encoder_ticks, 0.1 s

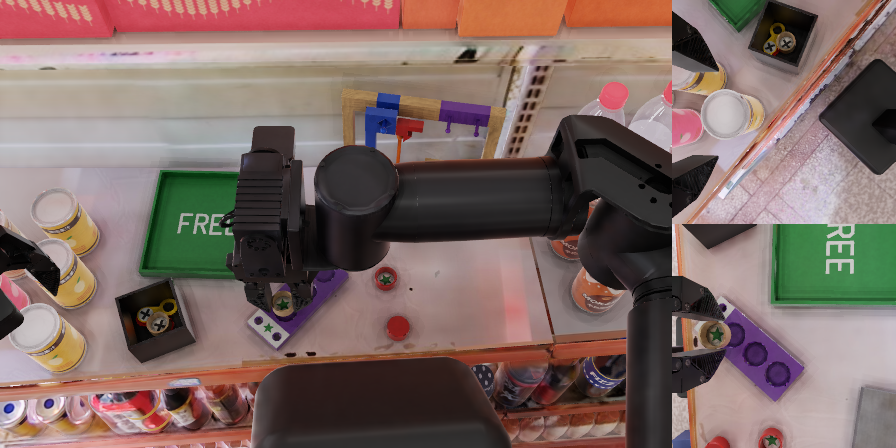R joints 87 -168 -92 -106 -178 -4 -90, 331 101 64, -1 2 -100, -1 -100 -2, 29. L joints 75 80 94 -124 11 -20 -103, 284 398 136, 0 0 -100, -70 71 0, 81. Camera 1 -2 852, 49 4 -87, 2 -100 -4
3033,140,996,843,27,2007,1027,29,2900,2956,3122,638,2176,1817,874,81

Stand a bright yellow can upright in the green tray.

3017,125,1012,863,17,2011,1025,17,2901,2956,3122,638,2176,1817,874,82
